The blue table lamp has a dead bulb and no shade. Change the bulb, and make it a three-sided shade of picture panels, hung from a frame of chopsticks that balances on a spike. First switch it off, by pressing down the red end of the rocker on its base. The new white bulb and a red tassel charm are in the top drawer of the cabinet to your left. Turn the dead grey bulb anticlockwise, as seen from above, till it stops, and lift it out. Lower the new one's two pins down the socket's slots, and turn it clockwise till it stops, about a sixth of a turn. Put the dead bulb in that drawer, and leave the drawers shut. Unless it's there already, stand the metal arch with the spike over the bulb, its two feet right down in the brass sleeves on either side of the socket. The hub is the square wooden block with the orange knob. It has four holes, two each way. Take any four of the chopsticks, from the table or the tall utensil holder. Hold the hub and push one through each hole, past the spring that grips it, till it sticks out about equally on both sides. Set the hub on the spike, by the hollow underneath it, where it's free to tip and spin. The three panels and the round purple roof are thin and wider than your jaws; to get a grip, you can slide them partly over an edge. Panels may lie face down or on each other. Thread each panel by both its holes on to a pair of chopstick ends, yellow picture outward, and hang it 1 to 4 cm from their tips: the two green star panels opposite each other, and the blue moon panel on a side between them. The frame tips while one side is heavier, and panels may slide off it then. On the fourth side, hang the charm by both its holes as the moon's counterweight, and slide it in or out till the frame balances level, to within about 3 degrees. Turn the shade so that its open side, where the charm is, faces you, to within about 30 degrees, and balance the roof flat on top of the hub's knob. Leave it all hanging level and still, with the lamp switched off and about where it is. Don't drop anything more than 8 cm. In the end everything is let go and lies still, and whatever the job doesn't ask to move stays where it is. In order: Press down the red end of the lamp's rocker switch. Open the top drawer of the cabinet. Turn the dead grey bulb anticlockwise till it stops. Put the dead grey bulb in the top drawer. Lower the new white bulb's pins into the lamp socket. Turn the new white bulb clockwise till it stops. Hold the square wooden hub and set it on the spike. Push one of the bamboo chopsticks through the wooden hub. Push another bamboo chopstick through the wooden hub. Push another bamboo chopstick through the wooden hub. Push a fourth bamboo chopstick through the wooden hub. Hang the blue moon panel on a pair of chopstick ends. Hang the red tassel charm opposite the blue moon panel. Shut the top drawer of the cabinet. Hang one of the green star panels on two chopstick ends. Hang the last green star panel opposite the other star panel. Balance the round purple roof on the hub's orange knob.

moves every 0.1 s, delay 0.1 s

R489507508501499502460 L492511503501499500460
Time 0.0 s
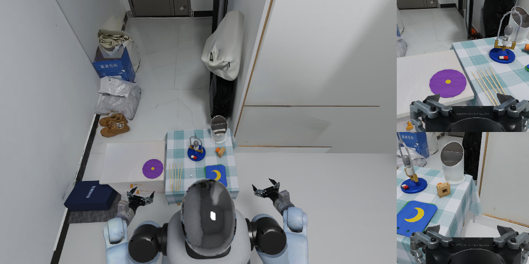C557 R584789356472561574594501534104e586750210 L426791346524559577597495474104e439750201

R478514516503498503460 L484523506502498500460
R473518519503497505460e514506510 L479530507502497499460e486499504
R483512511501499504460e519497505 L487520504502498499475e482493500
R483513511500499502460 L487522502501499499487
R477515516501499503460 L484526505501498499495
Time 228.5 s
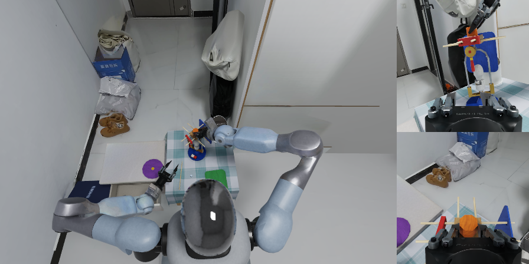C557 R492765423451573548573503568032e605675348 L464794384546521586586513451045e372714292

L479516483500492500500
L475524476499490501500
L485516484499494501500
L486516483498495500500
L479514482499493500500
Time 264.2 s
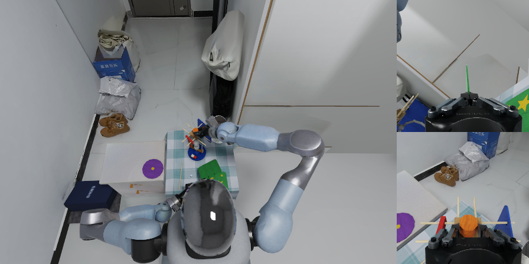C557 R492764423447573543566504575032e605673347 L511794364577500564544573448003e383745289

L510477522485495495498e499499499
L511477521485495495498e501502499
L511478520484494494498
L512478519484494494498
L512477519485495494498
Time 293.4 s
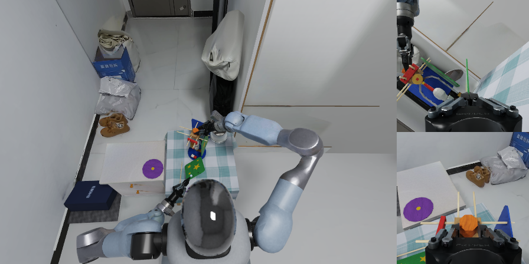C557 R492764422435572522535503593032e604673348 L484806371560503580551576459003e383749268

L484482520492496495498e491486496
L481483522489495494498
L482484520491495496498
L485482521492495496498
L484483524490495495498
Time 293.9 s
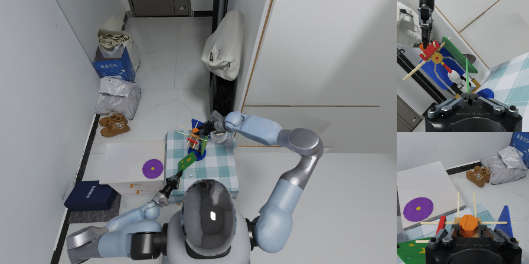C557 R492764422435573522535503593032e604673348 L474800381553512584561562452003e378741268

L484482523492496496498
L485482524492496496498
L484484526489494495498
L485482525492495496498
L487481526492495496498
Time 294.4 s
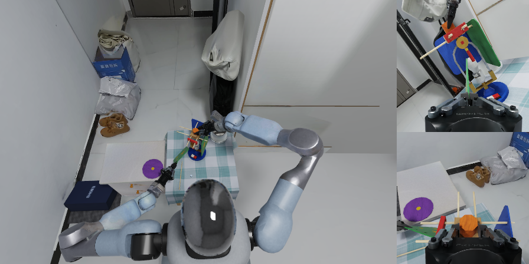C557 R492764422435573522535503593032e604673348 L465794393547523585571547448003e375735270

L485483528490494496498
L488481526493495496498e500500502
L489481527492495496498e502504503
L489484528489493494498
L491481526493495495498
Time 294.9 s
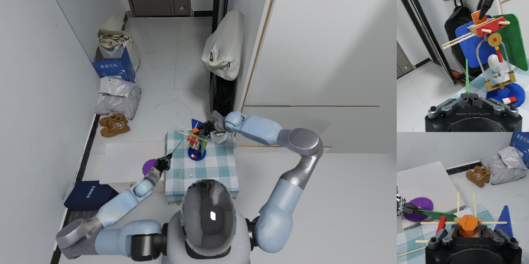C557 R492764422435573522535503593032e604673348 L457789405539537584581530449003e375734273

L494479526493495495498
L492481529489493495498
L495479526493494496498
L498476526494494495498
L499479525490493494498
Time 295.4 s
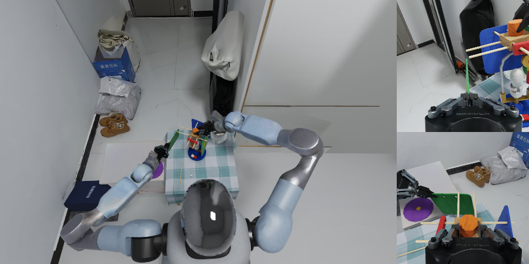C557 R492764422435573522535503593032e604673348 L455782416535547581588514454003e378738280

L499476523493494495498
L502477518496495496498
L505483513495496496498
L506481512495497496498e502493522
L503483511497497497498e498486520
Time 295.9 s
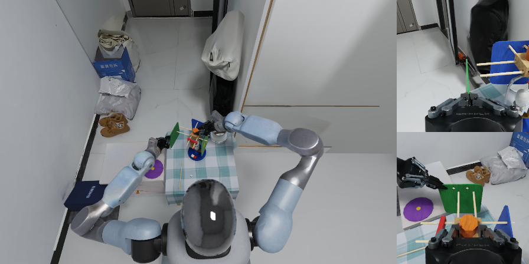C557 R492764422435573522535503593032e604673348 L457773424533554577592500461003e381742289

L501487509498497499498
L502493505497498499498
L502495503e497488509
L501495502e494483507
L501498500
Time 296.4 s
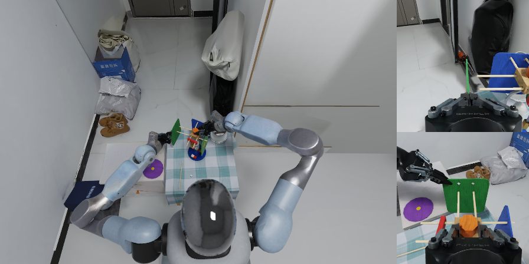C557 R492764422435573522535503593032e604673348 L458769426532556577593497464003e381738295

L505500498
L506500497e496488505
L507499497e495484506
L502498499
L502499499
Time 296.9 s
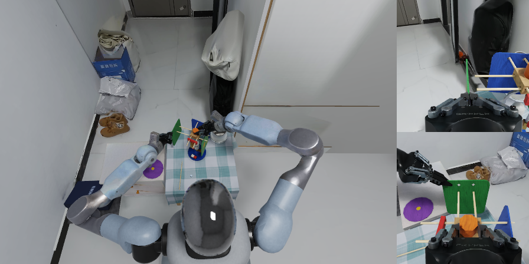C557 R492764422435573522535503593032e604673348 L460769426532556577593497463003e379733297

hold
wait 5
L502499499
L505499498
L507499497
L509499497499501501498e498488508
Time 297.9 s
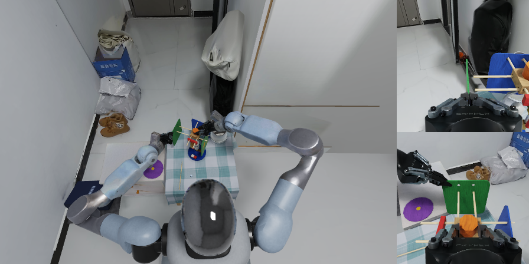C557 R492764422435573522535503593032e604673348 L461769425531556577593498464003e379732298

L508499497e497485509
L506497499
L506499498
L508500497
L508499497e499491506
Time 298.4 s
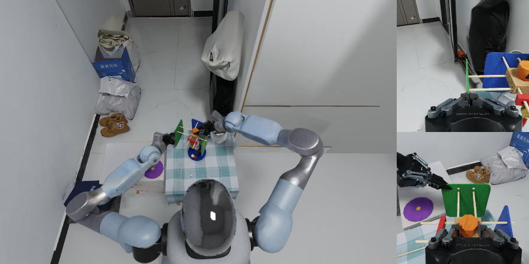C557 R492764422435573522535503593032e604673348 L464769424531557576593499464003e379729300

L510500497e499488506
L509499497
L510499496
L511499496
L512499496
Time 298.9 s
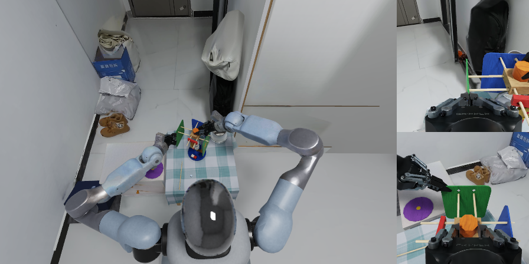C557 R492764422435573522536503593032e604673348 L466769423530557577593499464003e378727302

L509499497e500493505
L506500497e499492503
L499500500
L495500502
L496500502
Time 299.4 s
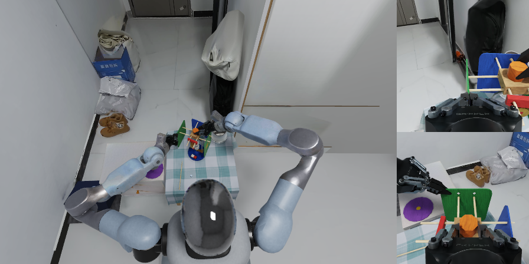C557 R492764422435572522535503593032e604673348 L468769423532557576593498463003e378725303

L496502502
L497504502e498492501
L496506502e498491501
L496504502
L499504501
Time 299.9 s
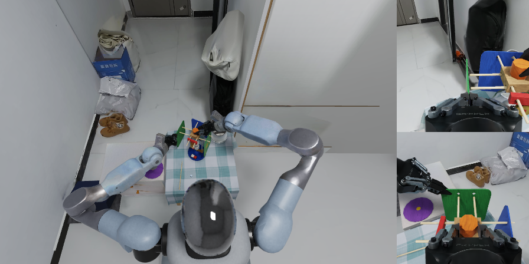C557 R492764422435572522535503593032e604673348 L467771423532557576593498463003e378723303

L500505501
L500505501
L500505500
L501502500e499495502
Le499495502
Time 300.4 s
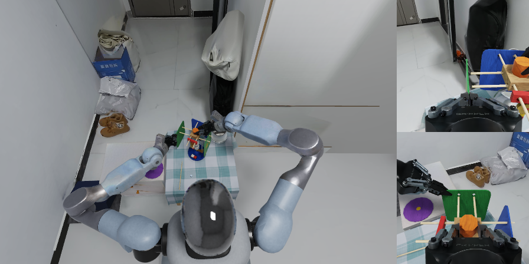C557 R492764422435572522535503593032e604673348 L467772423532557576593498463003e378723303

hold
L498500501
hold
hold
hold
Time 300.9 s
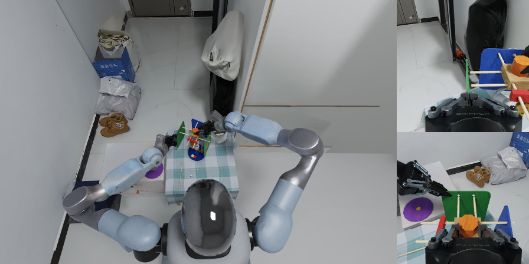C557 R492764422435572522535503593032e604673348 L466772423531557576593498463003e377722303

hold
L501499500
L503499500
L503499500
L503499499
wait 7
L502500500
L504500499
L505500498
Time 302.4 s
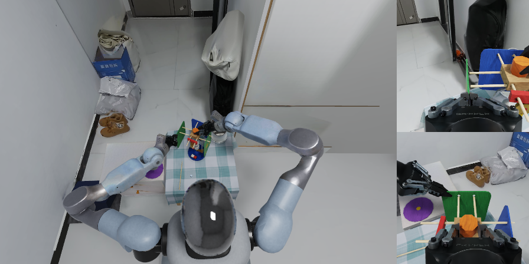C557 R492764422435572522535503593032e604673348 L467772423531557576593498463003e378722304

L505500498
L505501498
L505501498
L504501498
L502501498e499495502
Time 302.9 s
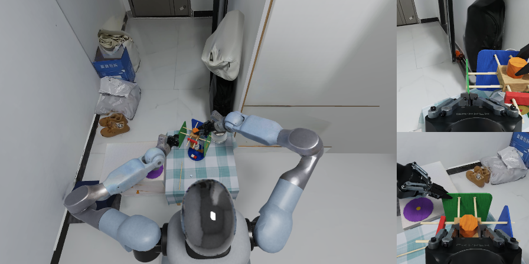C557 R492764422435572522535503593032e604673348 L470771422531557576593498463003e378722305

L500502499e499495501
hold
hold
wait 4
L503500499
L506500498
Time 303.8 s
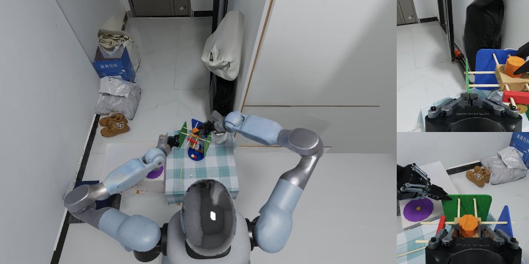C557 R492764422435572522535503593032e604673348 L470772422531557576593498463003e378722305

L508500497
L509500497
L507501497
L507501497
L508501497
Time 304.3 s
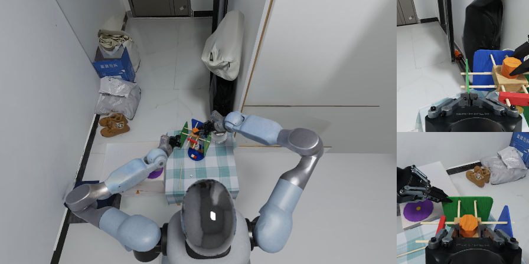C557 R492764422435572522535503593032e604673348 L472772422531557576593498463003e379722307

L508501496
L506501497e501496503
L503501498e500495502
hold
hold
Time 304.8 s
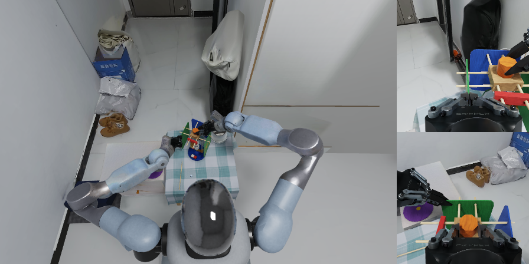C557 R492764422435572522535503593032e604673348 L474772421531557576593498463003e379722308

hold
hold
L500500499500499499516
L500500500500499499516
L501501499500500500514
L500501499500500500505
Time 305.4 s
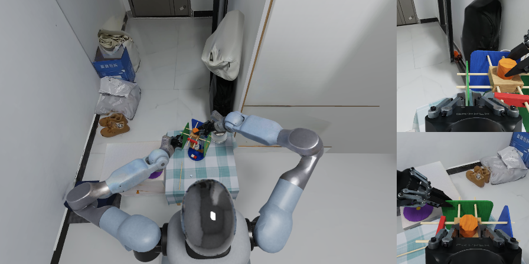C557 R492764422435573522535503593032e604673348 L474771421531556577593497464017e379721308

hold
L500502499
L500502499
L500502499
L499498495
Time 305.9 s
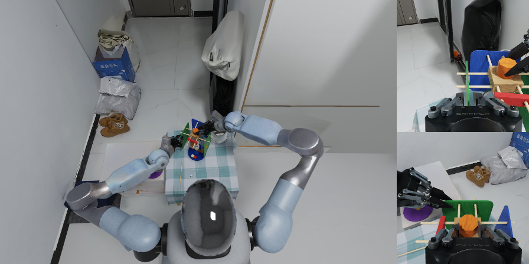C557 R492764422435573522535503593032e604673348 L474772421531556577593497464018e379721307

L497494491
L494488484
L492485480
L491480475
L490478472
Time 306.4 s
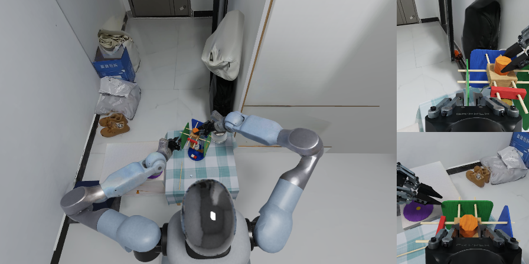C557 R492764422435573522535503593032e604673348 L471767412531557576593497464018e375718300

L492482478503507505500
L495489484506513509500
L493499489506515511500
L491507491505515511500
R500501500500494500490 L489512496505514511500
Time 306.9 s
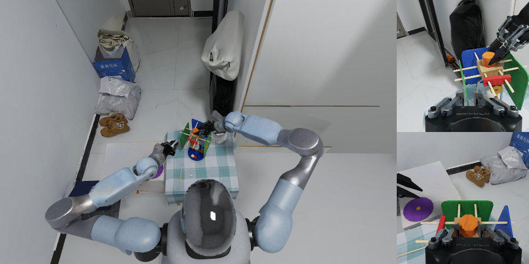C557 R492764422435573522535503593032e603673348 L468763404539555574583514446018e371711289

R500501500500489500490 L486517499505514511500
R503501504500488499490 L485521500504514512500
R503501505500488499490 L483523502504513512500
R502500505501488500490 L484524504504513511500
R503501505501488500490e491511509 L483527504503513512500
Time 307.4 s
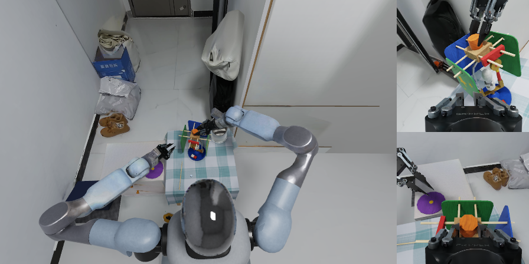C557 R491764420432573506512503599032e599674351 L463772403546558567560535428018e370709284

R503501505500488500490e490512509 L481528505503514512500
R501500505500488501490 L482528506503514512500
R501499505501494500490 L480529507503513512500
R503500506 L482528506503514512500
R502500502 L480528506502514512500
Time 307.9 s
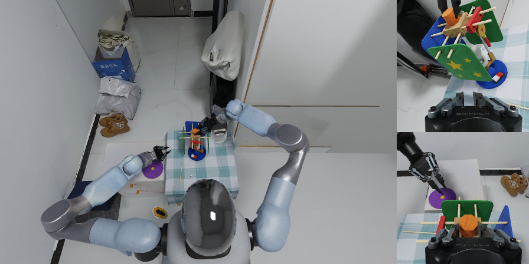C557 R492765421432573496497503600032e595678354 L455786404549565558530550419018e370709287

L480528507502514512500
L478527508502514512500
L478527507502514512500
L478525507502514512500e504510511
L478525506502514512500e505511511
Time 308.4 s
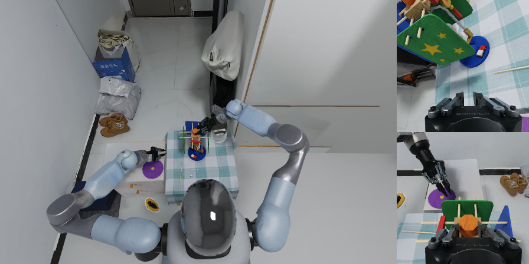C557 R492765421432573496497503600032e595678354 L445800406549574546494556417018e372712293

L478525506502514512500
L477526506502514512500
L478524507501515511500
L477523507501515511500
L476522508502514512500
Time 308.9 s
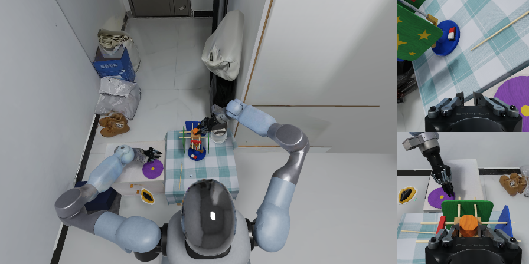C557 R492765421432573496497503600032e595678354 L435812408544582535460553425018e375715299

L477522507501514512500
L486513506500508506500
L487510507501507505500
L485512506501509507500
L487512506501509507500
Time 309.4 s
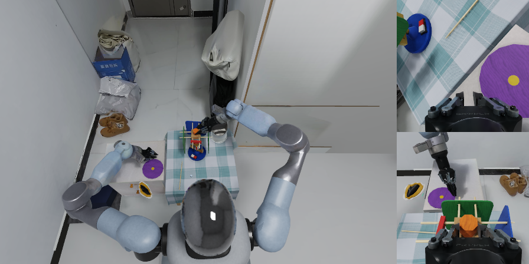C557 R492765421432573496497503600032e595678354 L427820409538588528439547436018e377717306

L492506506501505504500
L493505505500504503500
L493505505500505503500
L493505505501504503500
L493504504501503503500
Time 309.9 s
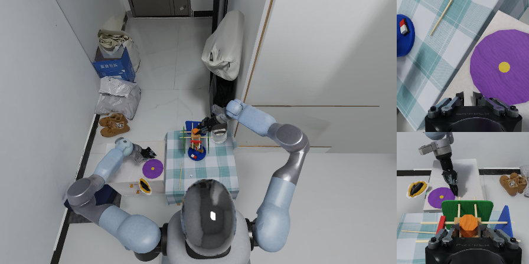C557 R492765421432573496497503600032e595678354 L424823411535590525430543443018e380718310

L495504503500503502500
L496503504500504502500
L495503505501503503500
L495503504501503502500
L498502503
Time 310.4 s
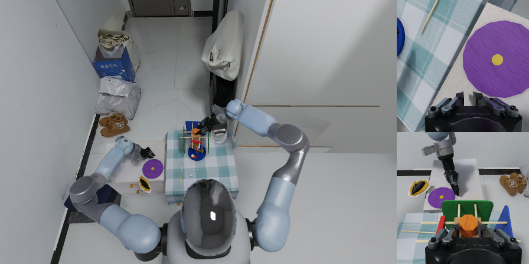C557 R492765421432573496498503600032e595678354 L422826411533591523425540448018e381718312

L498501502
hold
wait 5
L500501502
L499503502
L499504501
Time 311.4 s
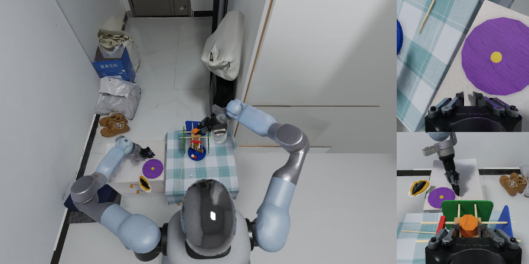C557 R492765421432573496498503600032e595678354 L421826412533591524425540448018e381719313

L499505500
L500506499
L500506499e501495504
L500505498e501494504
L499503500
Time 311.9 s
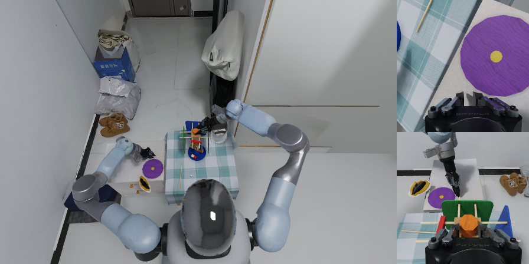C557 R492765421432573496498503600032e595678354 L421829412533592523424540448018e382719314

L500503501
L500504500
L499504499
L499505499
L499506499e502495504
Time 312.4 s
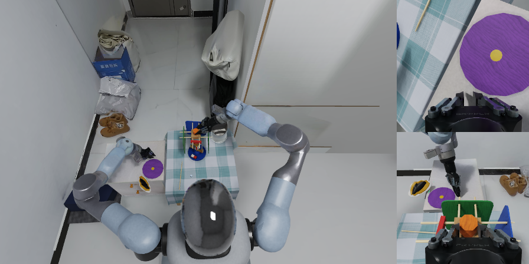C557 R492765421432573496498503600032e595678354 L421829413533591524425541448018e382718315

L500500500
L500500500500500500500
L500500500
hold
hold
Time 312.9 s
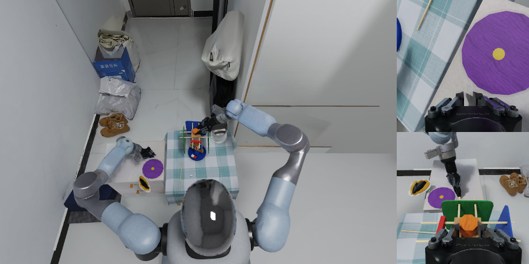C557 R492765421432573496498503600032e595678354 L422829414534591524425542449018e383717316

hold
hold
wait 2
R500500500500500500540 L499501491499500501500
R500500500500500500540 L498502483
R500500500500500500535 L499502479
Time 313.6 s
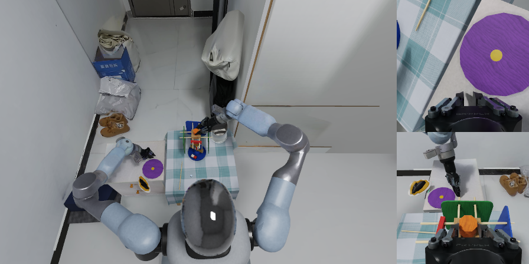C557 R492765421432573496498503600054e595677354 L421829411533591524425541448018e381716314

R500501500500500500516 L501502479
R505496500 L503502479
R510490500 L503502479
R519481500 L502502479
R524477498 L502502479
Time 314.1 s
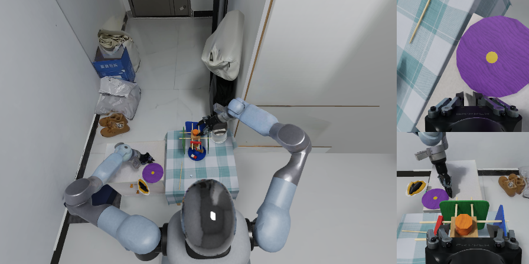C557 R496760421431573496497502600069e599676351 L421829402533591524425541448018e377714307

R529479496500502500500 L502502481
R531482492500504501500 L503502484
R532485489499505502500e535501476 L502502486
R519491492500503501500e524504484 L502502490
R517493489500503501500 L501502494
